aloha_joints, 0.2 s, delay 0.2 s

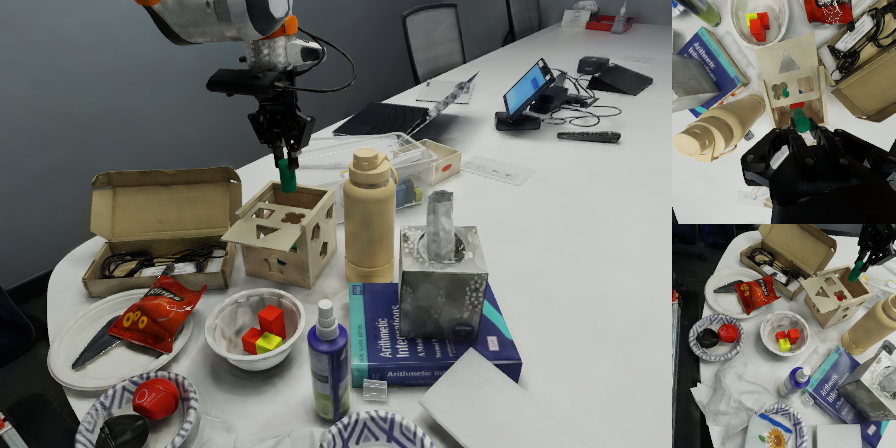R joints 16 24 5 -100 -7 122 20, 605 219 213, -2 -7 -100, -8 99 -7, 30. Camera 69 -349 558, 65 55 -53, 63 -78 -4
[0.282, 0.413, 0.095, -1.750, -0.121, 2.128, 0.345, 0.34]

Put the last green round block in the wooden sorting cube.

[0.277, 0.450, 0.104, -1.690, -0.124, 2.088, 0.284, 0.00]
